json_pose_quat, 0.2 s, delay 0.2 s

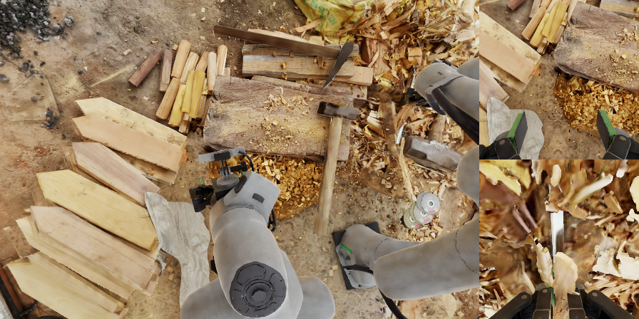R 458 -504 42, 0 1 -100, -54 -84 0, 13. L 343 251 378, 44 0 -90, 1 -100 1, 88. Camera 328 275 1031, 7 -11 -99, -23 -97 9
{"right": {"position": [0.458, -0.504, 0.042], "rotation": [0.003, -0.960, 0.280, 0.003], "gripper": 0.013}, "left": {"position": [0.343, 0.251, 0.378], "rotation": [0.003, 0.974, 0.005, 0.226], "gripper": 0.088}}

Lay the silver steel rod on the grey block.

{"right": {"position": [0.457, -0.505, 0.100], "rotation": [0.002, -0.959, 0.283, 0.002], "gripper": 0.000}}
